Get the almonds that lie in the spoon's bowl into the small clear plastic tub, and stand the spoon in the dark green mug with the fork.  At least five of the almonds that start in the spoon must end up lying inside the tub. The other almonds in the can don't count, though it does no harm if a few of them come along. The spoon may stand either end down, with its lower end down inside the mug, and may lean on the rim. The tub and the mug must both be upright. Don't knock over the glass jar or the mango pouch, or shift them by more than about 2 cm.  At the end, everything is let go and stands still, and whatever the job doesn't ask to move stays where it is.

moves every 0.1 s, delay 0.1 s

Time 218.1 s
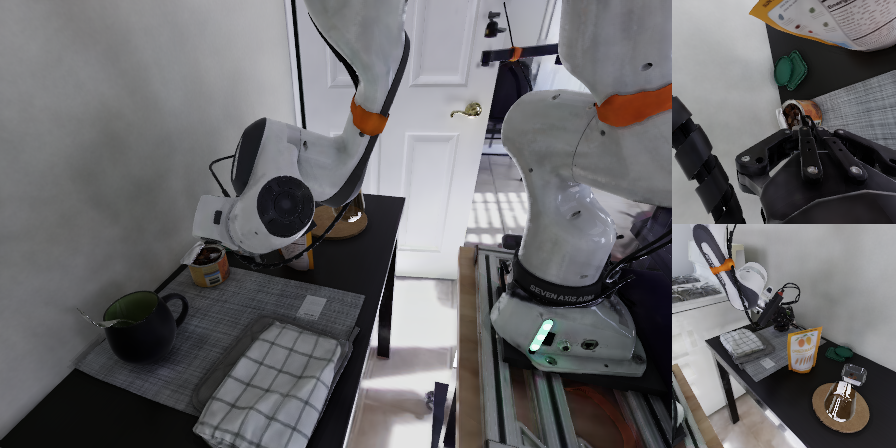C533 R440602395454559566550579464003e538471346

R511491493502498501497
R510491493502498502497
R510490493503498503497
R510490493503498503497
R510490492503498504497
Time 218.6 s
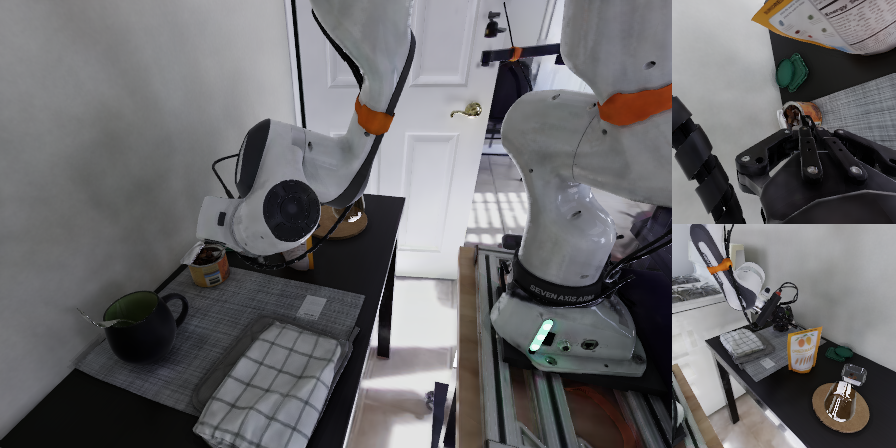C533 R442601395453557568549580466003e539471346

R509490492502498504497
R509491492502498504497
R508490492502498504497
R507489492503498504497
R506490493502498503497
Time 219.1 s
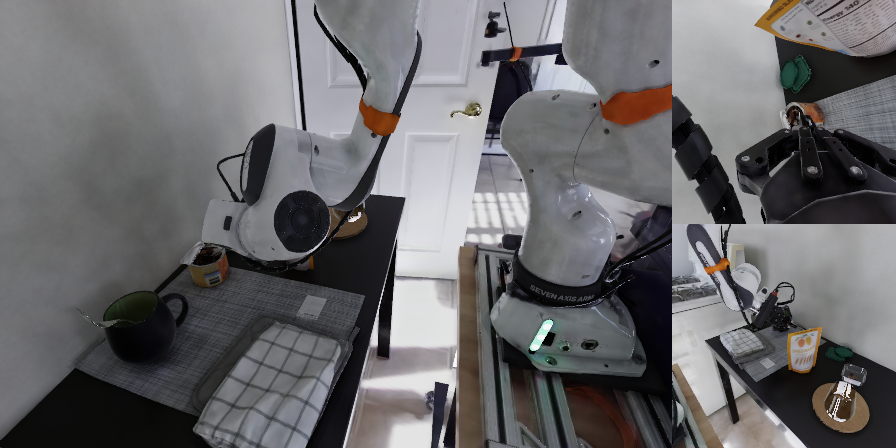C533 R443600394452553570546583469003e540470345

R505491493501498503497
R504492494
R505492494
R505493494
R505493494
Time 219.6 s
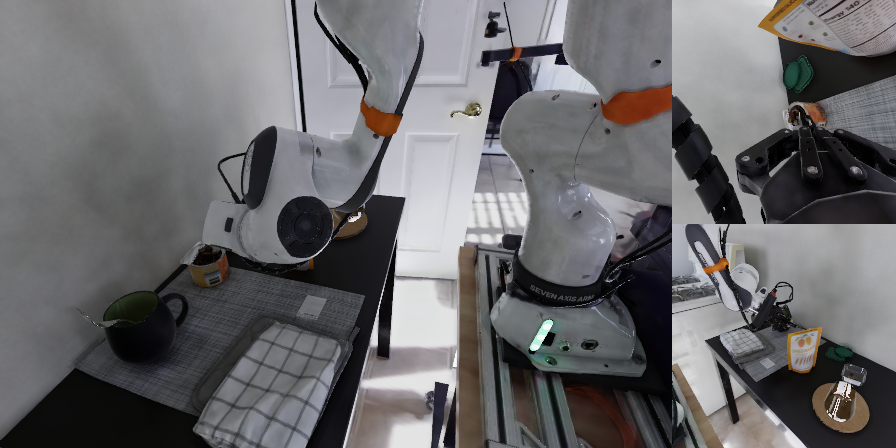C533 R443599394451551570545584470003e541470345

R505493494
R505494495
R504495496
R503497498
hold
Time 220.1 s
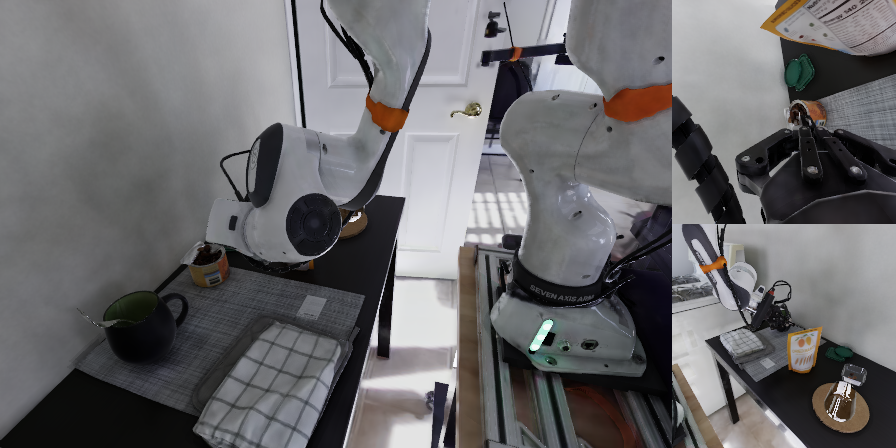C533 R444597392449551569544585471003e543469346

hold
R499501501
R498502501
R498502501
R498502501
R498502501
R498502501
R498502501
R498502501
R498502501
R498501501
R498501501
R498500501
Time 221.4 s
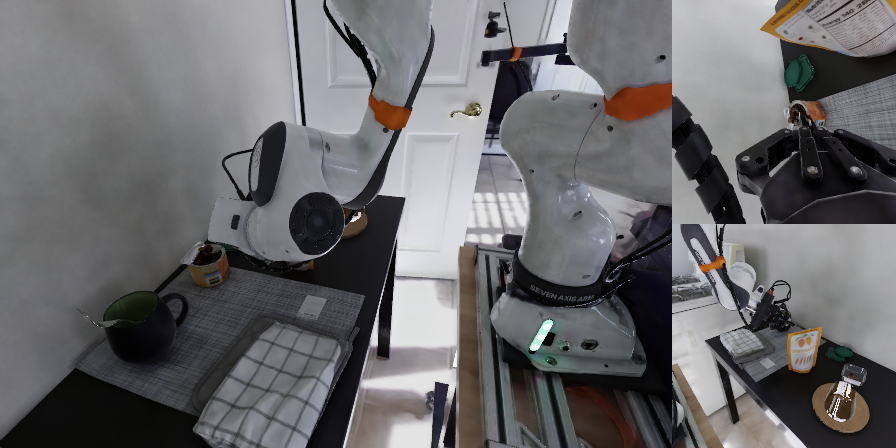C533 R444597392449551569544585471003e544468346

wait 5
R501499500
R501498500
R502493499500500501497
R503489499501500502497
R503484499501501504497
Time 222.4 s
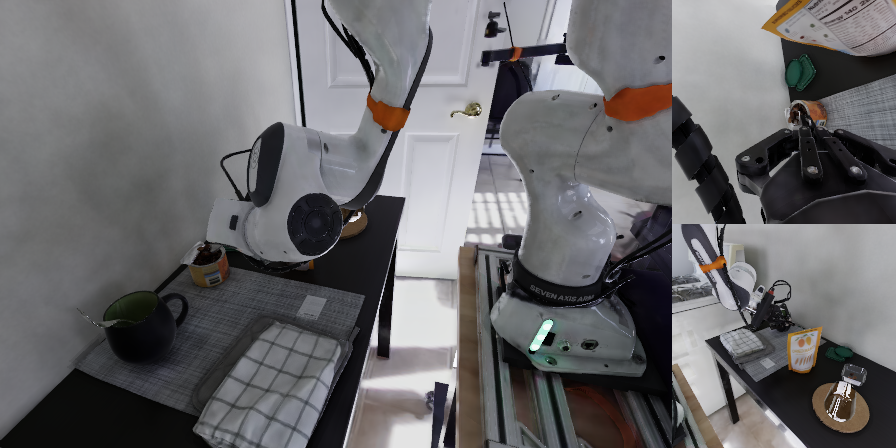C533 R444597392449550570544585471003e543468346

R504480498501501505497
R503480498501504505497
R503482499500507505497
R502487501500511504497
R499490503500513503497
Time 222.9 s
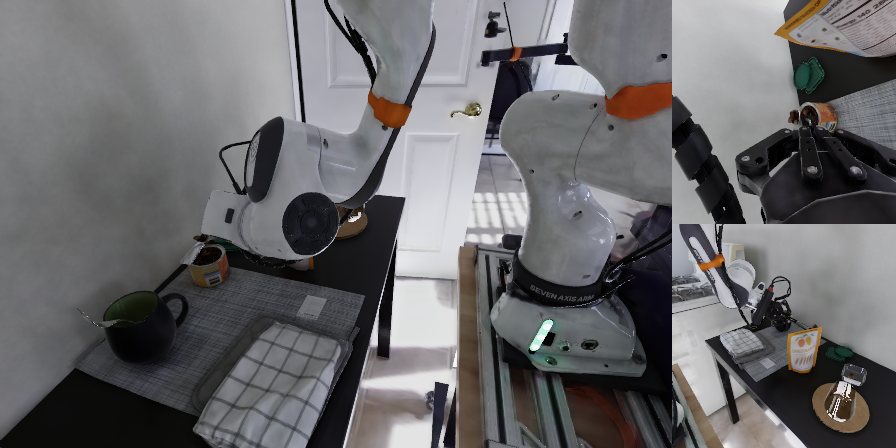C533 R443592394449546573539588472003e544468347

R495493504501515502497
R493496506502515500497
R492500507502516499497
R492502508502516498497
R492503508502517498497
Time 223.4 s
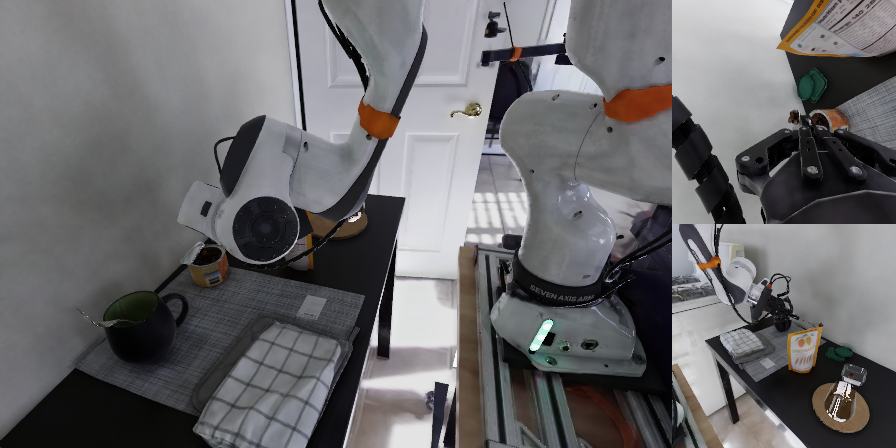C533 R441589396462544581529589465003e542470344

R492504509501517498497
R492504510501517497497
R492504512501517497497
R491504513501517497497
R491505513500517497497
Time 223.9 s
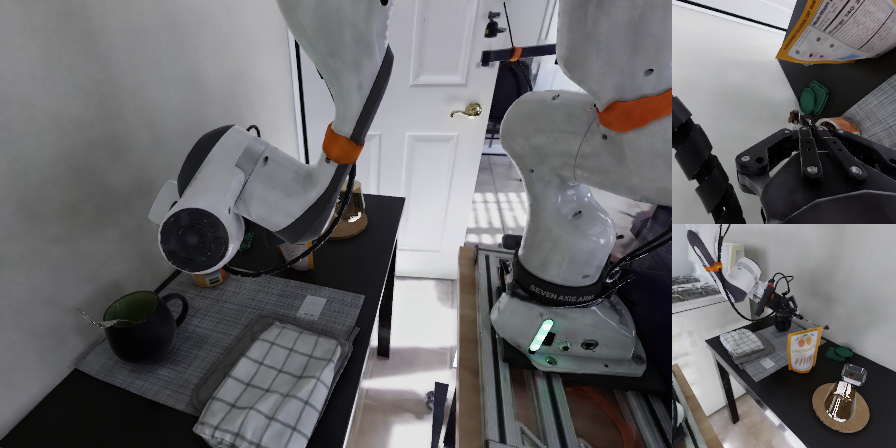C533 R438589400480544588520589460003e534475340

R490505513500517497497
R490505513500517497497
R490505514500517497497
R490506514499517497497
R492507515499517497497
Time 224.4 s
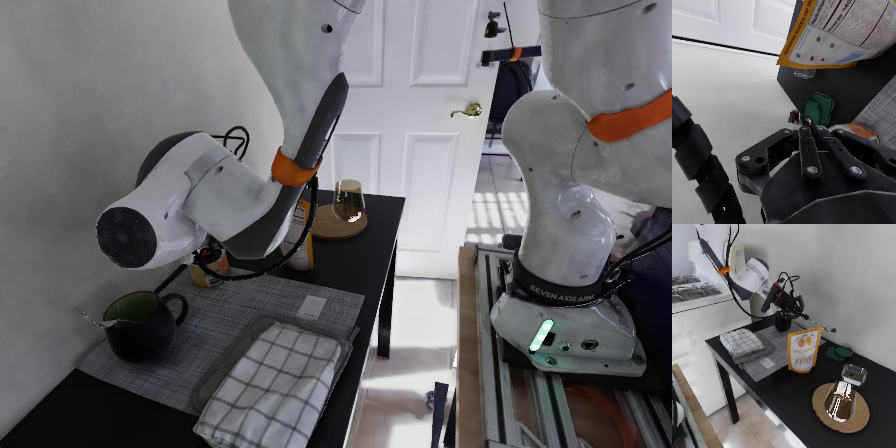C533 R435590406499543590511590457003e526482338

R493508516499517497497
R495509517499517497497
R497510517498517497497
R499511517498517497497
R501512517497516497497
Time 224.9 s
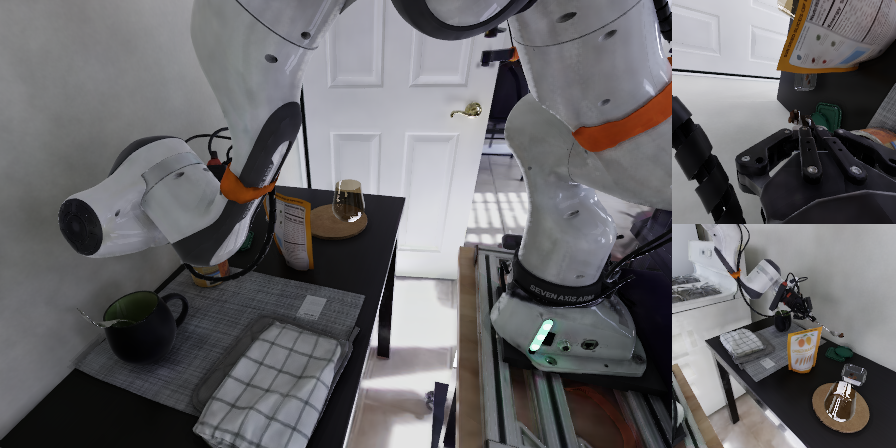C533 R434591413518543588502590456003e518490339

R503513516497515497497
R505513515497514497497
R507513514497513497497
R509514513496512497497
R510514512496512497497
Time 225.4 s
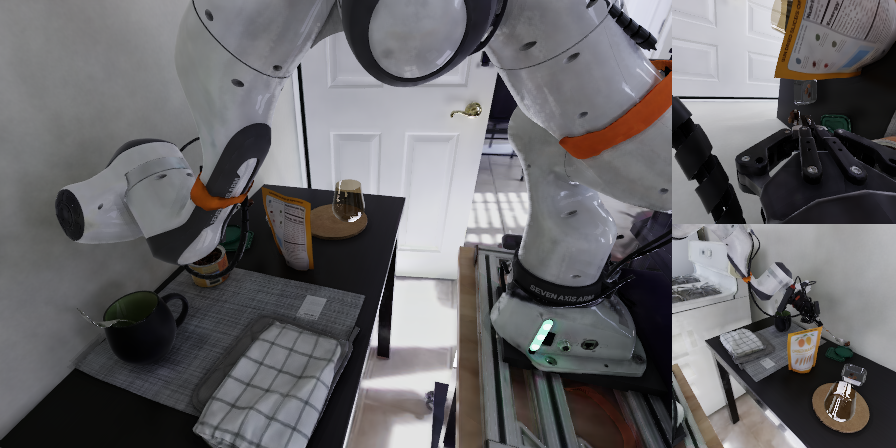C533 R436594422533544583494589455003e511498343

R511514512495512497497
R512513512495511497497
R511513511495510498497
R508510506496508498497
R507509504496507498497
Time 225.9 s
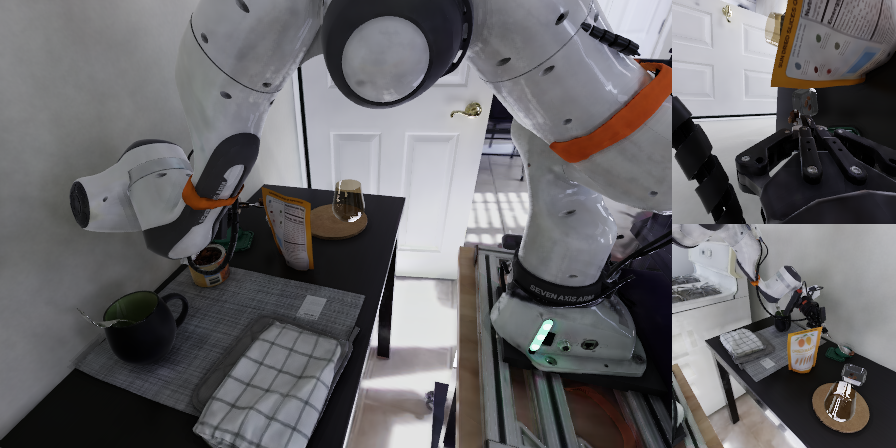C533 R441598429544545577489588455003e508503347

R506508502496506498497
R506508501496506498497
R505507500496505498497
R505507500496505498497
R505507500496505498497
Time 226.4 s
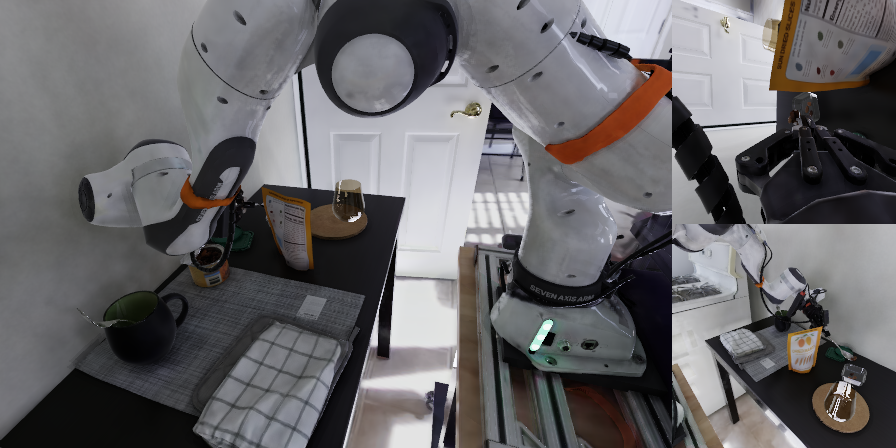C533 R443600432549546574486588455003e506505349

R505507499496504498497
R504507499496504498497
R504506498496503498497
R503505496496503498497
R502504495496502498497
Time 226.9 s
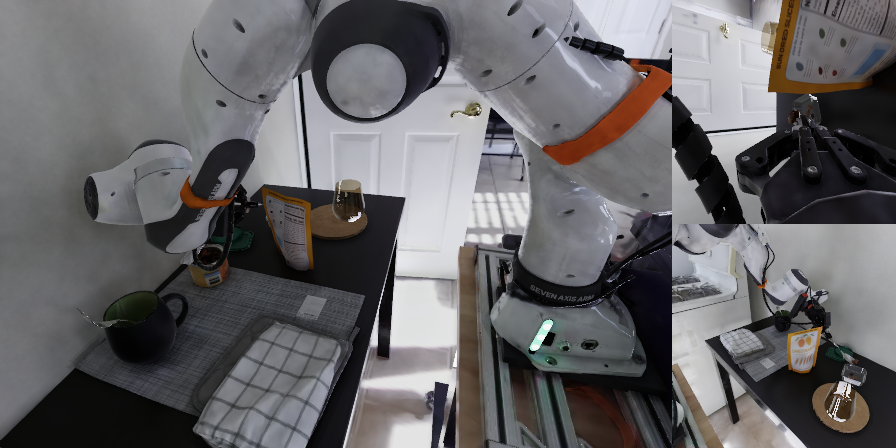C533 R444601434552546572485588455003e506506351

R501503494496502498497
R501503493496501499497
R501503493496501499497
R501503495497501499497
R501501497
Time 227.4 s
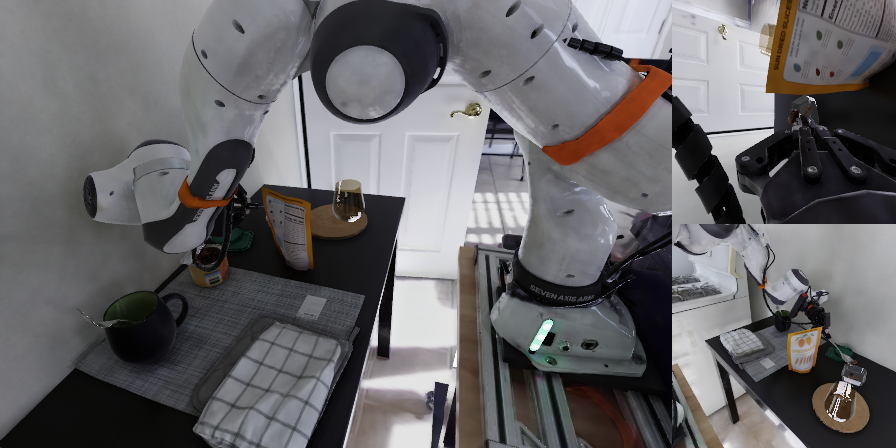C533 R445602433552547571485587453003e506507351

hold
hold
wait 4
R501498501499500500497
R502495502497501501497
R503494505493501503497
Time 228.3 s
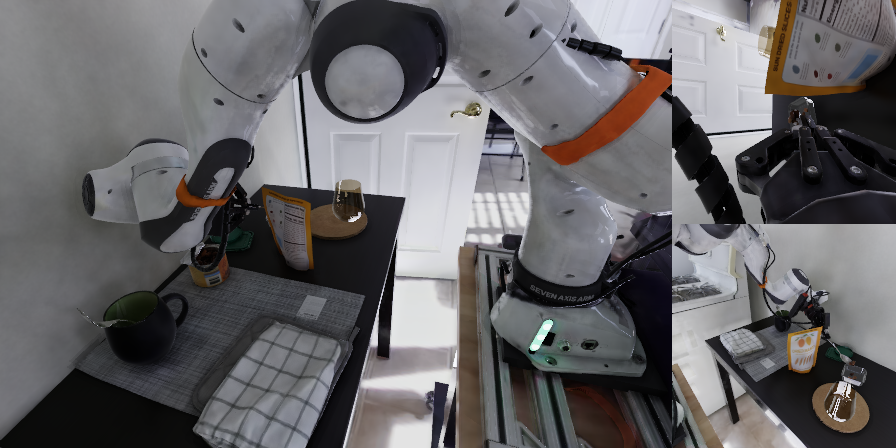C533 R445602433553548570485586452003e506506352

R504492507489501504497
R504491510485500506497
R503492512482499508497
R503493512481499508497
R505494510482498507497
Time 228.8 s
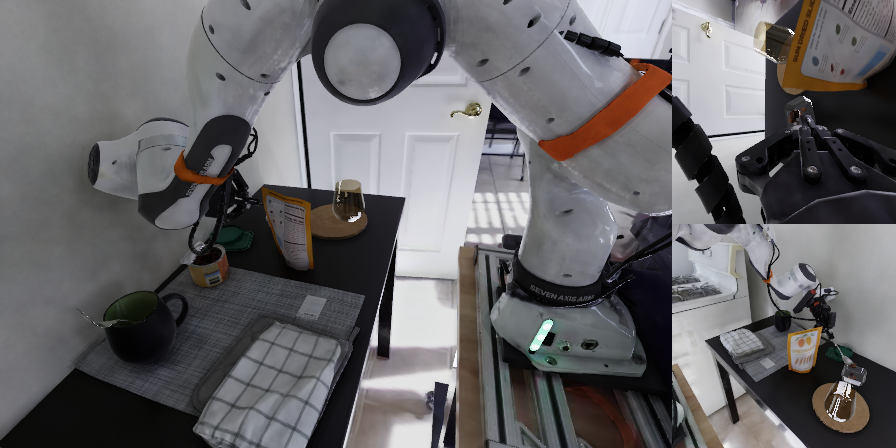C533 R445601437553558562482579441003e507503356

R505493507483498507497
R505493504484498506497
R505493504484497506497
R505492504484497506497
R505493506484497506497
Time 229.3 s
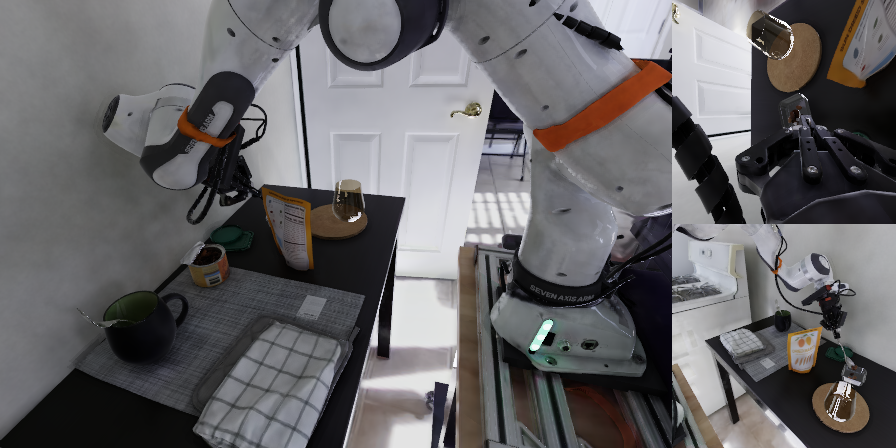C533 R445598442549572549478565427003e511498364

R506493507485498506497
R506493508485498506497
R505494508486498506497
R502495505490498505497
R501496504491498504497
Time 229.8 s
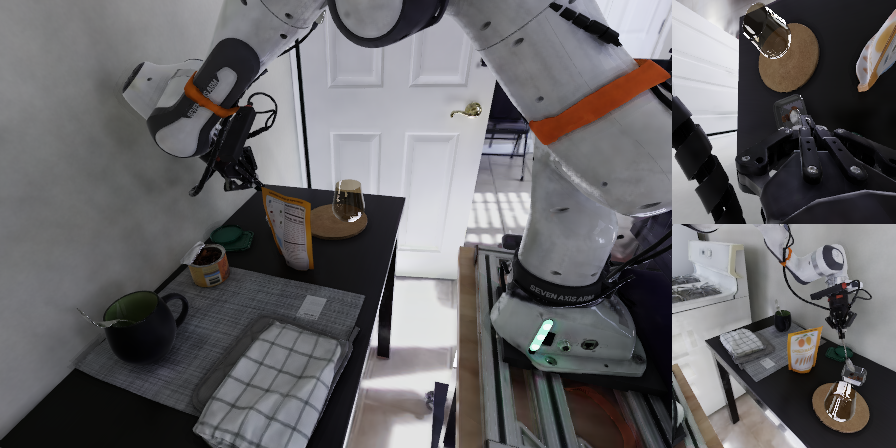C533 R447596446545582535476549416003e515494371

R501498503492498504497
R501498503491498504497
R503499503492499503497
R505499503493499503497
R505499500495500502497
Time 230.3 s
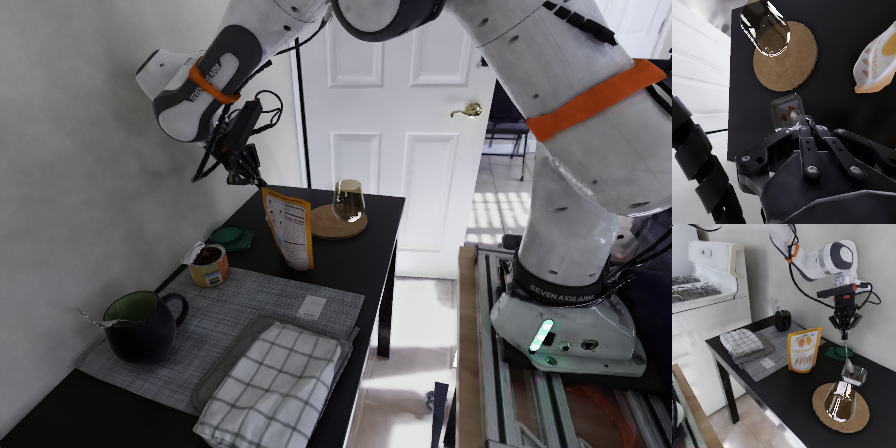C533 R448596449542586527476539411003e516494375

R504499498497500501497
R502498496
R502497495
R502497496
R503497497
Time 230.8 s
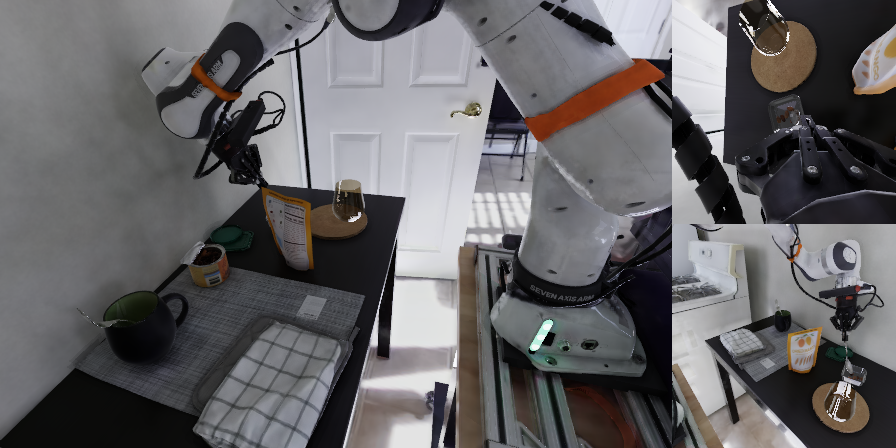C533 R448597449542588524476536410003e517494376

R503497497
R503497497
R504498497
R504500498
R503501498
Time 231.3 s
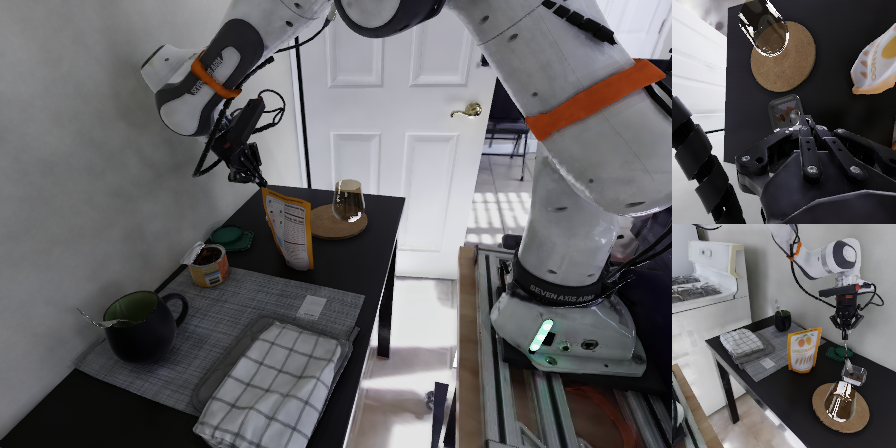C533 R448596449541588524476536410003e517493376

R502501499
hold
hold
hold
R498501501
